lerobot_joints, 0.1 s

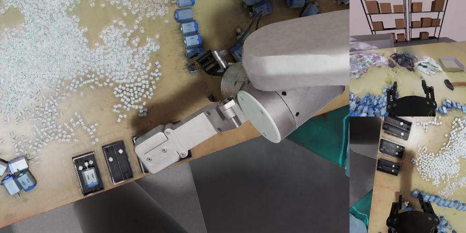R joints 114 24 -140 -122 59 44 20, 270 -144 56, 1 -6 -100, 95 32 -1, 47. L joints -11 16 -1 -116 -18 52 0, 570 232 254, 96 -13 -26, -14 -99 -1, 70. Camera 346 94 694, -16 -26 -95, -27 -91 30
{"right_j1.pos": 113.6, "right_j2.pos": 23.7, "right_j3.pos": -140.4, "right_j4.pos": -122.3, "right_j5.pos": 59.3, "right_j6.pos": 44.0, "right_j7.pos": 19.7, "right_grip.pos": 66, "left_j1.pos": -11.3, "left_j2.pos": 15.6, "left_j3.pos": -1.1, "left_j4.pos": -115.7, "left_j5.pos": -17.6, "left_j6.pos": 51.6, "left_j7.pos": -0.5, "left_grip.pos": 100}

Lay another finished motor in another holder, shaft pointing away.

{"right_j1.pos": 115.9, "right_j2.pos": 27.3, "right_j3.pos": -144.3, "right_j4.pos": -121.7, "right_j5.pos": 49.5, "right_j6.pos": 39.9, "right_j7.pos": 26.2, "right_grip.pos": 68, "left_j1.pos": -11.3, "left_j2.pos": 15.6, "left_j3.pos": -1.1, "left_j4.pos": -115.7, "left_j5.pos": -17.6, "left_j6.pos": 51.6, "left_j7.pos": -0.5, "left_grip.pos": 100}
